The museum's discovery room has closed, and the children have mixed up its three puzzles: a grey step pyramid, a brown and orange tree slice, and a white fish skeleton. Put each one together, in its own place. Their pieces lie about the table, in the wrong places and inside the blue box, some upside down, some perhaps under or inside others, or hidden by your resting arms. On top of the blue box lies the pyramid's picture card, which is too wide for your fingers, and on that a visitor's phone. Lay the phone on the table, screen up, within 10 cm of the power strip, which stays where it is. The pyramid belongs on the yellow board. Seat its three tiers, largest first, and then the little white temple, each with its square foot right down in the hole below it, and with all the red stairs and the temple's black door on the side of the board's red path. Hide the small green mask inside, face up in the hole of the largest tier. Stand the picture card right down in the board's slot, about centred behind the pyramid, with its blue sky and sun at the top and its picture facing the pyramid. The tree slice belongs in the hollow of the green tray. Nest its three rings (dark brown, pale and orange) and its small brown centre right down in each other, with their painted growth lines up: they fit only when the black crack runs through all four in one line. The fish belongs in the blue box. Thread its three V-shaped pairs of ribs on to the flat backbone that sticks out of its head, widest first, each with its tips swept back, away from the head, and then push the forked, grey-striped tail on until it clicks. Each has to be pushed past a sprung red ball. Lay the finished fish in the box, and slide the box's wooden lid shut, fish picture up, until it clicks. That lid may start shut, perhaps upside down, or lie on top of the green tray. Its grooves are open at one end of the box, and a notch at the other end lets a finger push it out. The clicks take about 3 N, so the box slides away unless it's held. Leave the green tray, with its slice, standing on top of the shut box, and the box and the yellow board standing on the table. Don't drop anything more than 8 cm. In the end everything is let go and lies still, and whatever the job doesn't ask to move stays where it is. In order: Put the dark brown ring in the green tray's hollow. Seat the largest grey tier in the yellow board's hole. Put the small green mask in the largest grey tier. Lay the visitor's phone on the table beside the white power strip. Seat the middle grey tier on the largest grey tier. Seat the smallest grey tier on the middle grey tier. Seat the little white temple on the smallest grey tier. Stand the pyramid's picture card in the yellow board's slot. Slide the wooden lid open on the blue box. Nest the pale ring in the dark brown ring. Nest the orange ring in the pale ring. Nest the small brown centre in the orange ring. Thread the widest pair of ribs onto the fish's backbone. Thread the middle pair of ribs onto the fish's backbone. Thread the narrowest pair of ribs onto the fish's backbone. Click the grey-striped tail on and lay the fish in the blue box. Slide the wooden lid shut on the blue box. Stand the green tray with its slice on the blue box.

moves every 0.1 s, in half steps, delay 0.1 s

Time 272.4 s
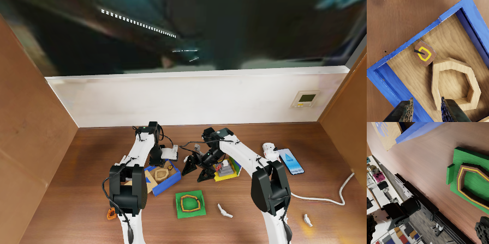C548 R502687334432563462568573499087 L468700359516599503497504400022

R541478486462534494500 L497524486492502500500
R541478486462534496500 L497522486492502500500
R541478486462534496500 L497520486494502500500
R541478486462532494500 L498514492
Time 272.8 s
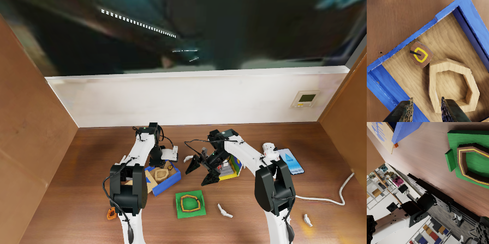C548 R506686332428557460568568473087 L468701358516599501496502400022

R541478484462532494500 L498506496
R541480484462532494500
R541480484460532494500
R541480484460532494500
